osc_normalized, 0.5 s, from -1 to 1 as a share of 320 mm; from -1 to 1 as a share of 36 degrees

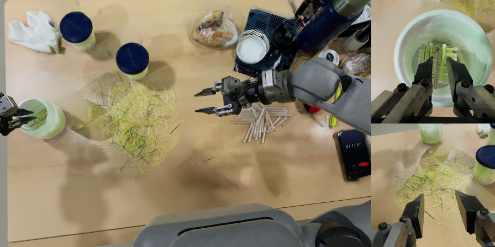R 356 -18 215, 7 83 -56, 100 -9 0, 41. L 402 466 121, 21 -40 -89, -88 -47 0, 17. Camera 166 41 1046, 17 -2 -99, -13 -99 0

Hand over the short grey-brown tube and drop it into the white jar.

[0.000, 0.000, 0.000, 0.000, 0.000, 0.000, 0.04, -0.005, 0.010, 0.085, -0.017, -0.002, 0.011, 0.60]
